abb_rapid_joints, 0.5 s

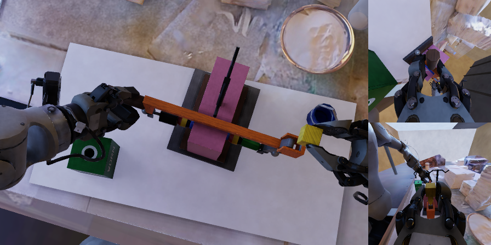R joints 7 -32 -36 -89 -46 -43 -65, 378 -111 277, -2 98 20, 100 2 1, 26. L joints 62 -12 -31 -132 -91 5 24, 362 181 132, 64 -45 -62, 71 3 70, 23. Camera 222 25 864, 18 7 -98, 36 -93 0
T_ROB_R: MoveAbsJ [6.6,-32.4,-35.7,-89.5,-46.2,-43.0,-65.2], vmax, fine, tool0;
T_ROB_R: g_MoveTo 26.4;
T_ROB_L: MoveAbsJ [62.3,-11.9,-31.4,-132.0,-90.7,5.0,24.4], vmax, fine, tool0;
T_ROB_L: g_MoveTo 23.4;

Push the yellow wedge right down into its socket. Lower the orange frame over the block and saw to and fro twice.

T_ROB_R: MoveAbsJ [4.0,-34.2,-35.8,-86.8,-48.0,-41.6,-67.8], vmax, fine, tool0;
T_ROB_R: g_MoveTo 0.0;
T_ROB_L: g_MoveTo 0.0;
